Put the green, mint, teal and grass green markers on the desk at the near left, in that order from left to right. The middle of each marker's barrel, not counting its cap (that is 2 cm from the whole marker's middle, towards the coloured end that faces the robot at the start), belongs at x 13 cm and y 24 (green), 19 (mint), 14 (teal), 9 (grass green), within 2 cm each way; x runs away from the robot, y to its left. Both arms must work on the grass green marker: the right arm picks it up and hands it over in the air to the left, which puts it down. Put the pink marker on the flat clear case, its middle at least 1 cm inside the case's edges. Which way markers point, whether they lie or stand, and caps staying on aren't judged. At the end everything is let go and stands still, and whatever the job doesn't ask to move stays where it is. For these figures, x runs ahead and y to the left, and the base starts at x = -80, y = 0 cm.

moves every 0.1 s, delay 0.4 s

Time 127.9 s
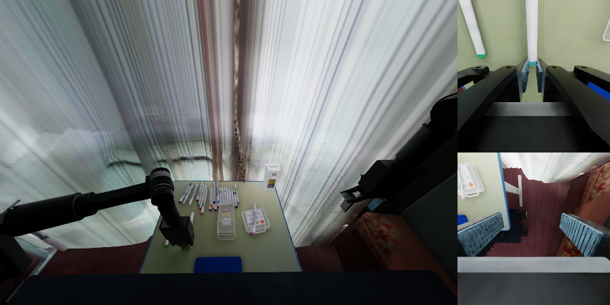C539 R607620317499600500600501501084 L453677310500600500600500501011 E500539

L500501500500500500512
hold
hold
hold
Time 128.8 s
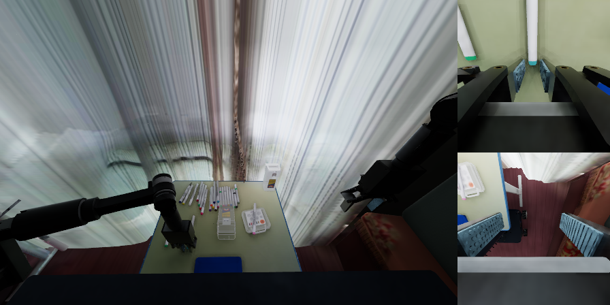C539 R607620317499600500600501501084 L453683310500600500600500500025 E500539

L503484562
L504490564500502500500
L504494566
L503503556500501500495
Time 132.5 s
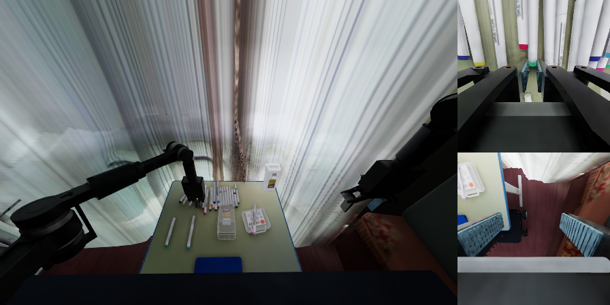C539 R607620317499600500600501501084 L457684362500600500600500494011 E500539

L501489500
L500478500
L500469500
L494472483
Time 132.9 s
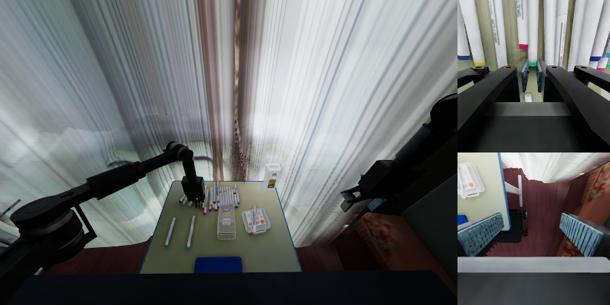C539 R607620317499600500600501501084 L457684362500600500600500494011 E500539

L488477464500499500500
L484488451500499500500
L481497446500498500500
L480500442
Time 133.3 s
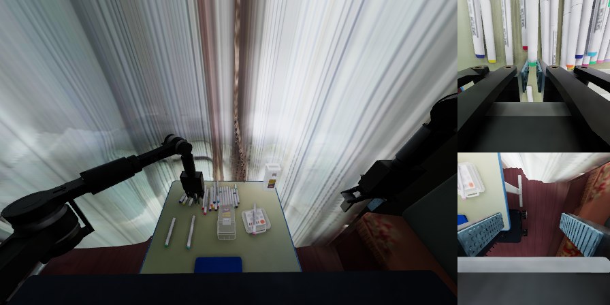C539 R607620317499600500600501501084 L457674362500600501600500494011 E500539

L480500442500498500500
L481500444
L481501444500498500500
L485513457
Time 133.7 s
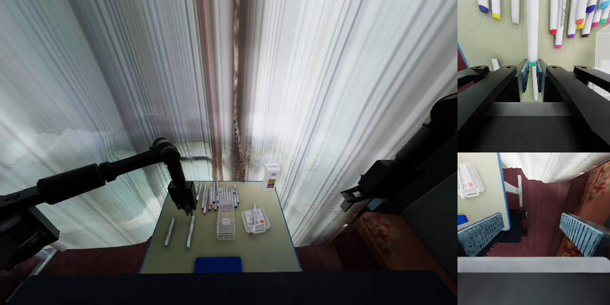C539 R607620317499600500600501501084 L451669340500600500600500496011 E500539

L489525471
L495529485
L499528496
L500520499
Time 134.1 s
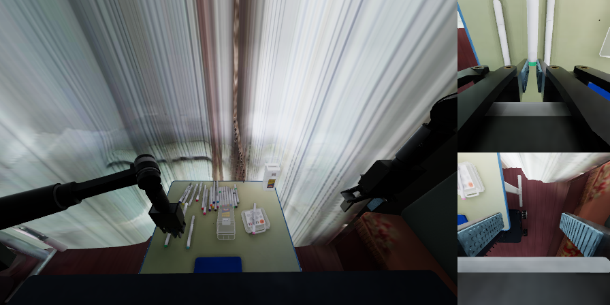C539 R607620317499600500600501501084 L443670316500600500600500499011 E500539

L500512499
L500506500500499500515
L500502500500499500515
L500500500500500500512
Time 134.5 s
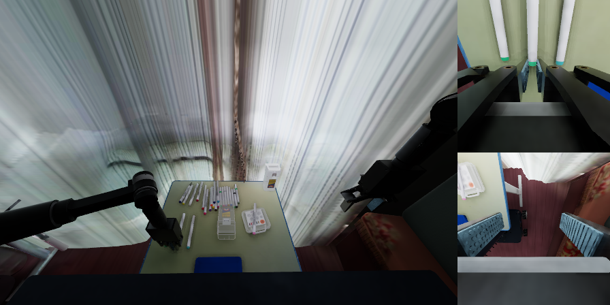C539 R607620317499600500600501501084 L441680310500600500600500500011 E500539

hold
hold
hold
R494502503 L501493501
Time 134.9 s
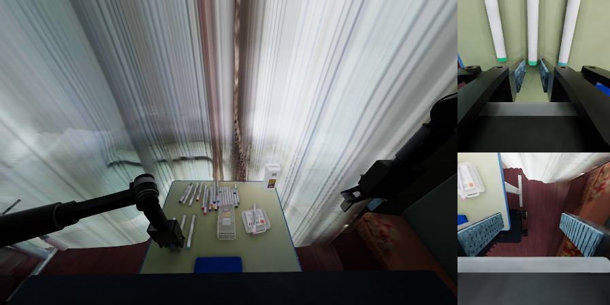C539 R607620317499600500600501501084 L441683310500600500600500500023 E500539

R489504507501500500500 L503486502
R476509514503499500493 L507473506
R465513520504499500493 L509462509
R456516524505499500488 L513460513501500497500
R449518528506498500493 L516460517502500495500
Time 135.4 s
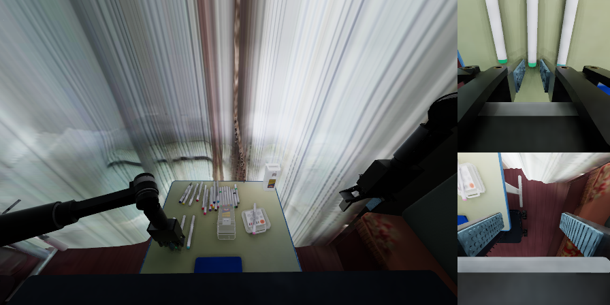C539 R606620318499600500600501501084 L441682311500600501600500500025 E500539

R446519529506498500489 L520466521503499493500
R447519529506498500493 L523473523504499492500
R446519529506497500489 L526480526504499490500
R446518529506498500494 L526487527505498489500
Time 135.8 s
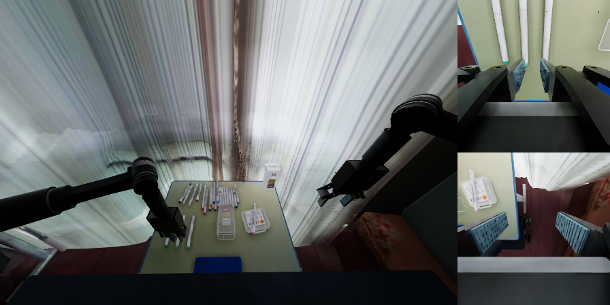C539 R590625327499600508600501501073 L446666315503600501600497500025 E500539

R446519528506498499488 L527492527505498488506
R446519528506498500493 L527496527505498487506
R446519529506498500489 L527497527505498487506
R446519528505498500494 L527497527505499488500
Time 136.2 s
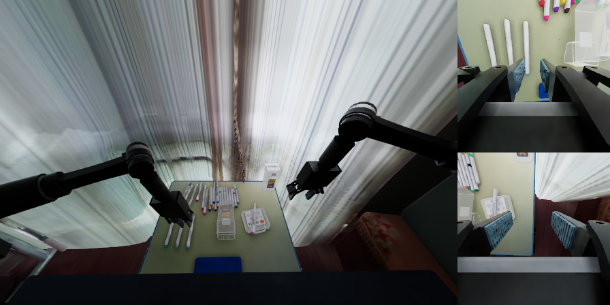C539 R567633340498599517600501503060 L455656325516599507599484501025 E500539

R446518528506498500488 L527497527505498488500
R445519528506498500493 L527497526505498488500
R445519528506498500489 L527498526505498488500
R446519527506499500494 L526498525505498488500
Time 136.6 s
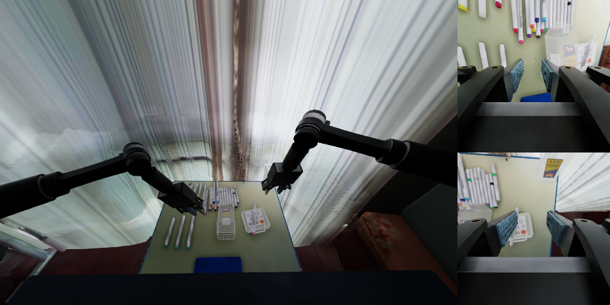C539 R545641353498597526600501505046 L468654337534593515594466502030 E500539

R448522526505499500489 L519498518503499491505
R450525524505499500494 L512499511502500495505
R464534516504499500494 L506499505
R477540507
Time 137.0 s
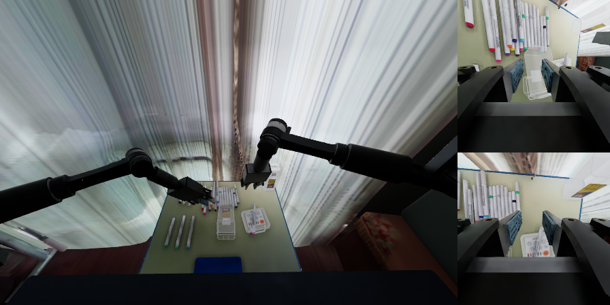C539 R525648365498594533600500507034 L478653348547585523587451501030 E500539

R489531502
R496521499
R499510499
R500503500
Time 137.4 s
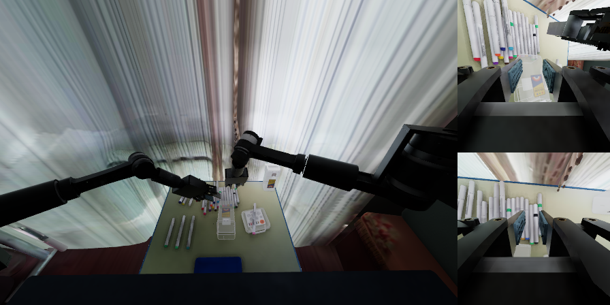C539 R504661376497591541600500507022 L483652353555579526582443500033 E500539

R500500500
hold
R501507502500499500491
R501513505500499500491
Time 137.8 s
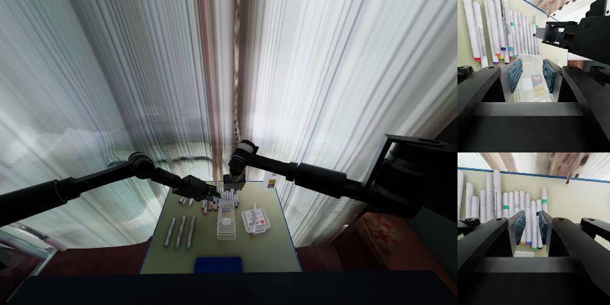C539 R503669376497591540600500507022 L484652353555579526582443500033 E500539

R501518506500499500489
R502521505
R501518502
R500514500
R499509500
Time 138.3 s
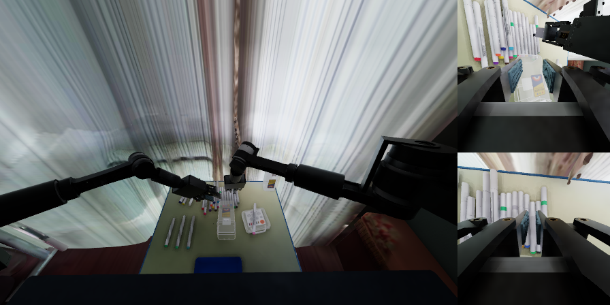C539 R503672378497591541600500508011 L484652353555579526582443500033 E500539

R500506499
R500503499500500500512
R499501500500500500512
R499500500500500500520
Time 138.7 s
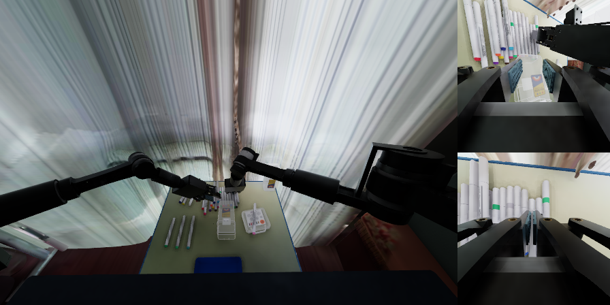C539 R504678379496591541600500509004 L484652353555579526582443500033 E500539

R500501500500500500515
R500501500500500500520
R500501500500500500514
R500501500500500500509
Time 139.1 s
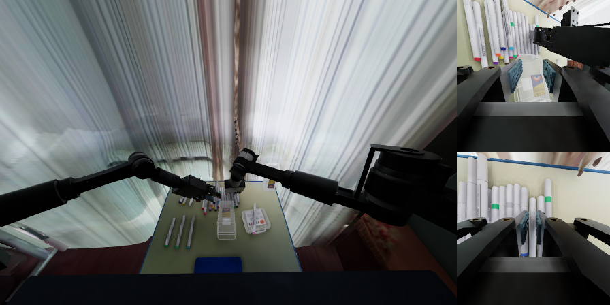C539 R503680379496591541600500509012 L484652353555579526582443500033 E500539

hold
R500496499
R500492500
R500494501
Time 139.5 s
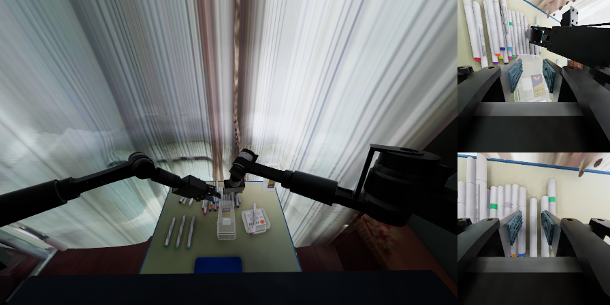C539 R503680379496591541600500510034 L484652353555579526582443500033 E500539

R499496501
R501499500500500500483
R502500501500500500483
R501500501500500500488
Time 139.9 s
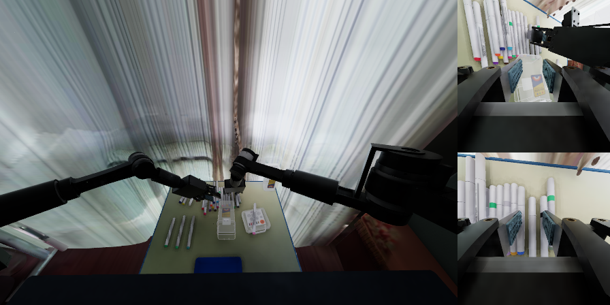C539 R503679379496591540600500509034 L484652353555579526582443500033 E500539

hold
hold
hold
hold
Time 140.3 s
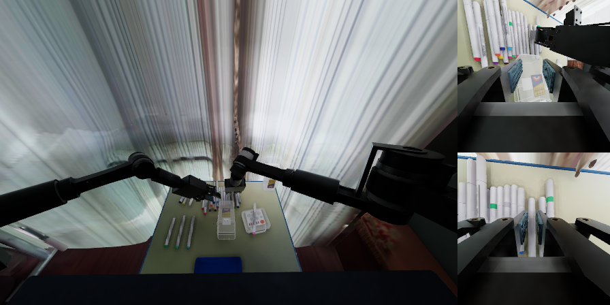C539 R504678379496591540600500509014 L484652353555579526582443500033 E500539

R500503500500500500496
R499506500
R499506500
R499505499
R500503499500499500506
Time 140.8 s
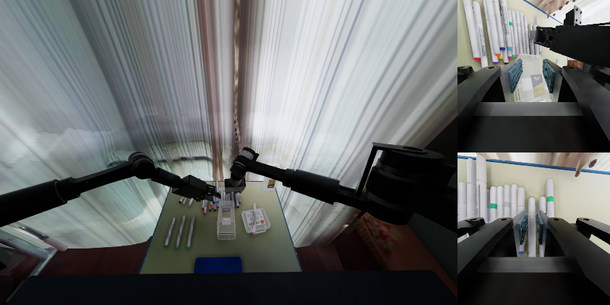C539 R504678379496591540600500509015 L484652353555579526582443500033 E500539

R500500500500499500506
R500500500500500500511
R500500500500500500509
R500500500500500500511
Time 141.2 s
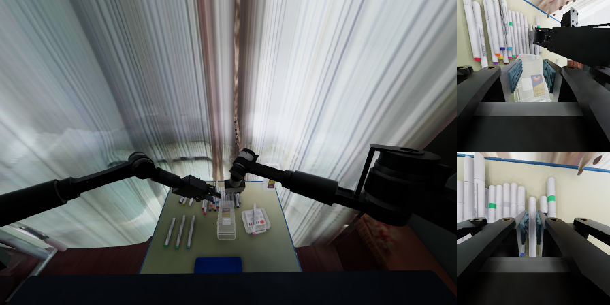C539 R503680379496591541600500509012 L484652353555579526582443500033 E500539

R500500500500500500508
R500500500500500500506
hold
R500496500
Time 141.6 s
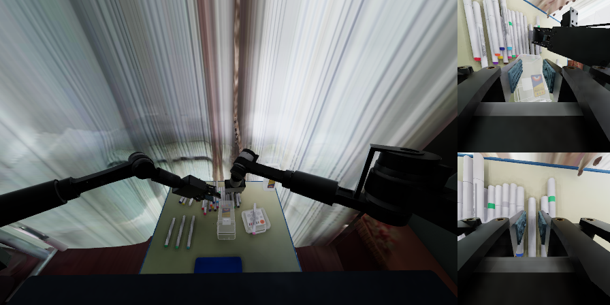C539 R503680379496591541600500509021 L484652353555579526582443500033 E500539

R500492500
R500494499
R500496500
R501500500500500500492
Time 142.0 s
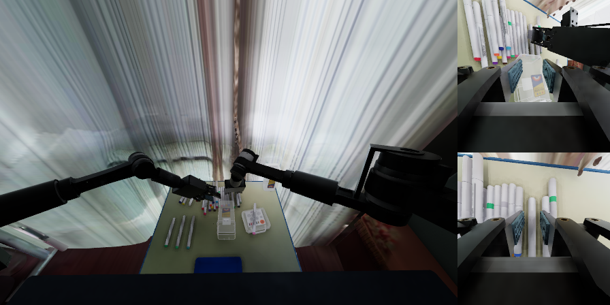C539 R504680379496591541600500509026 L484652353555579526582443500033 E500539

R501502501500500500492
R500501500500500500493
hold
hold
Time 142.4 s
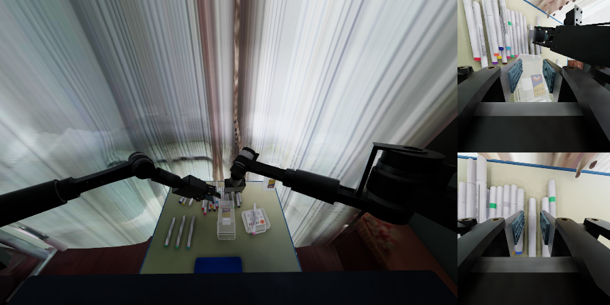C539 R503678379496591540600500509025 L484652353555579526582443500033 E500539

hold
R500504499
R500507498
R500507499
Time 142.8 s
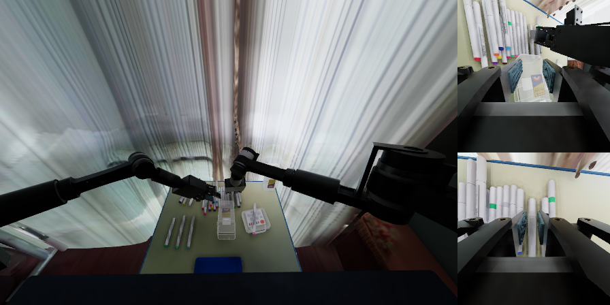C539 R504678379496591540600500509017 L484652353555579526582443500033 E500539

R499507500
R500507500
R500506499
R500503499500500500495
R500501500500500500495
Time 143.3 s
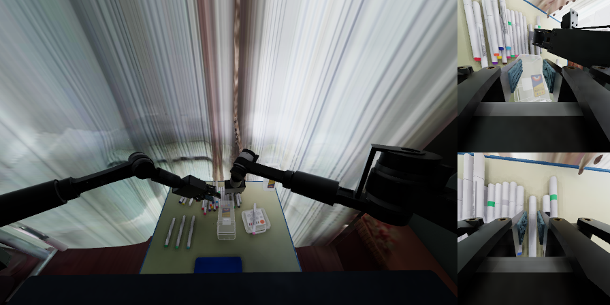C539 R503680378496591541600500510017 L484652353555579526582443500033 E500539

R500501500500500500492
R499500500500500500494
R500500500500500500495
R500500500500500500495
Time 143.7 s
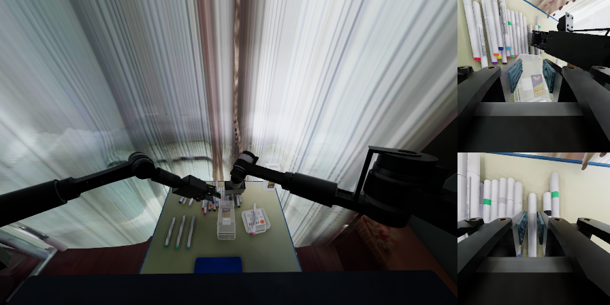C539 R503682378496591541600500510014 L484652353555579526582443500033 E500539

R500500500500500500505
R500495502
R500490505
R499482509
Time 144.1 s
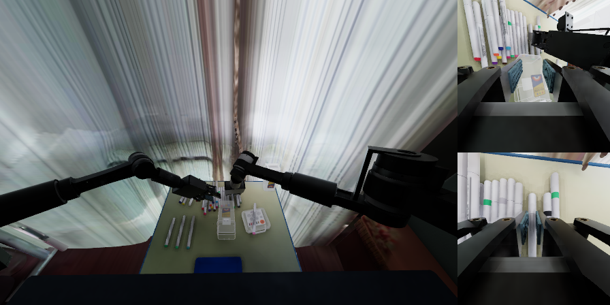C539 R503682378496591541600500509012 L484652353555579526582443500033 E500539

R499476514
R498468515
R498463513
R493465501500501507500
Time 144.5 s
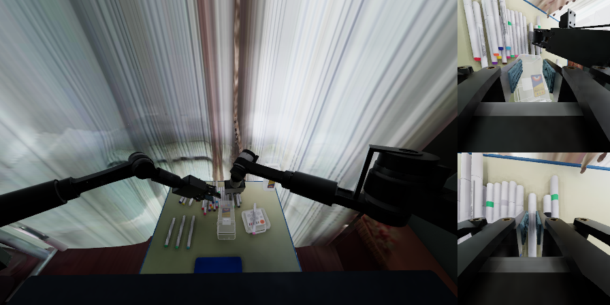C539 R503681379496591540600500510012 L484652353555579526582443500033 E500539

R487468490500503515500
R484482482499503521500
R482493479499503526500
R482496478499504527500
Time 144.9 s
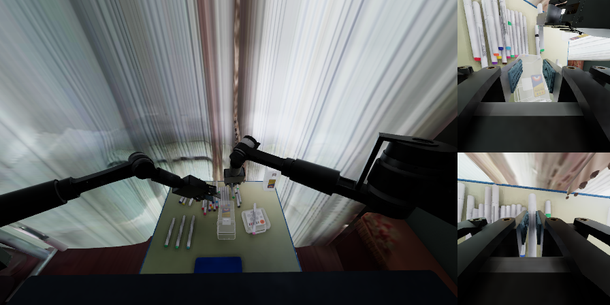C539 R502666384494591540600502509012 L484652353555579526582443500033 E500539

R482496477499504527500
R482489481499503518500
R481481484499502510500
R483481490500500505500
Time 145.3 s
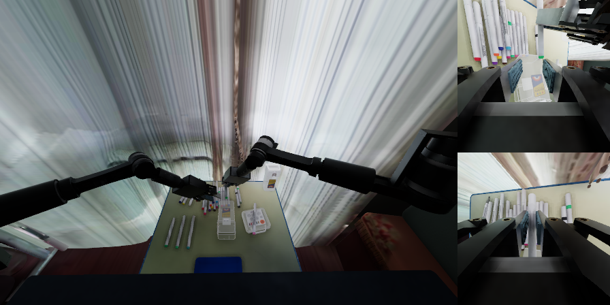C539 R495659378470587540595530505012 L484652353555579526582443500033 E500539

R490486495
R495493498
R499498499
hold
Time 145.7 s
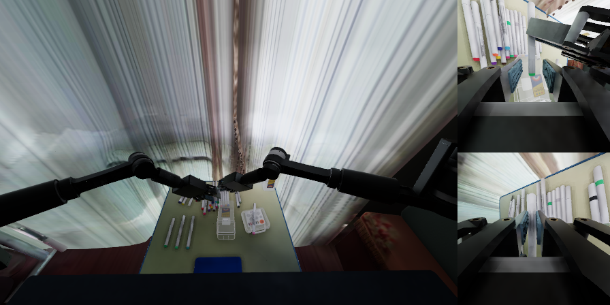C539 R486655369449576540583556500012 L484652353555579526582443500033 E500539

hold
L500500500500500500495
L500500500500500500495
L500501500500500500495
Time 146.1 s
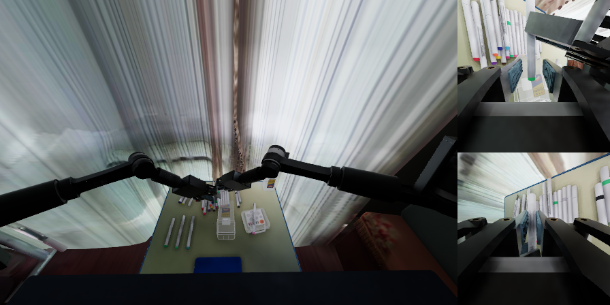C539 R484651367448575540582557501012 L484652353555579526582443500033 E500539

L500501500500500500490
L500500500500500500495
L500500500500500500490
L500500500500500500490
L500500500500500500495
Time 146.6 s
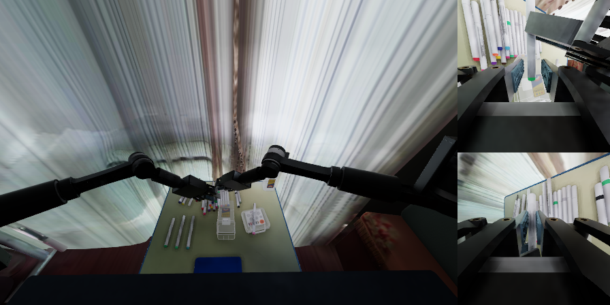C539 R484651367448575540582557500012 L484652353555579526582443500028 E500539

L500500500500500499493
L500500500500500500495
L500500500500500500495
L500500500500500500505
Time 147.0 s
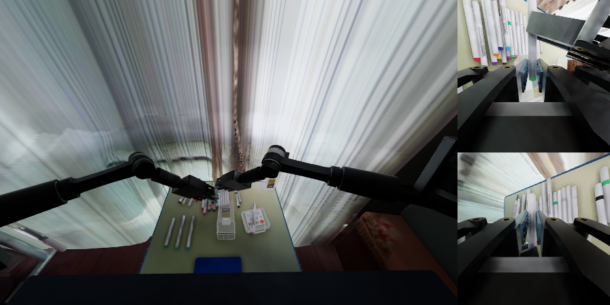C539 R484651367448575541582557500012 L483652353555580526582443500013 E500539

hold
hold
hold
hold
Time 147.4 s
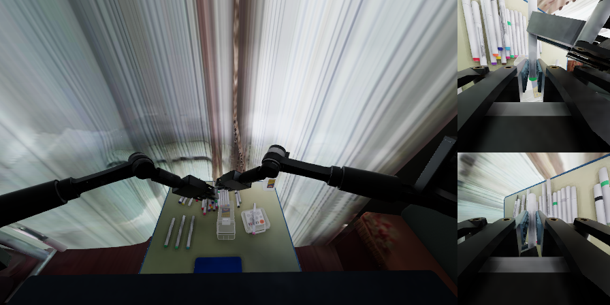C539 R484651368448575541582557500012 L484652354555579526582443500011 E500539

hold
R500500500500500500523
R500500500500500500523
R500499500500500500518
R500499500500500500505
R503496498
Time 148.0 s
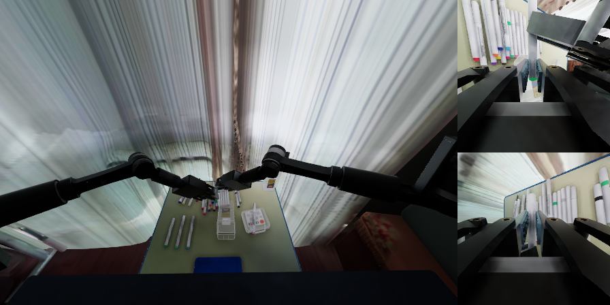C539 R484651368448575541582557500014 L484652354555579526582443500011 E500539

R505492496
R514483492 L497502496500500502500
R522476487 L494502491500500505500
R539478490 L488504481500500511500
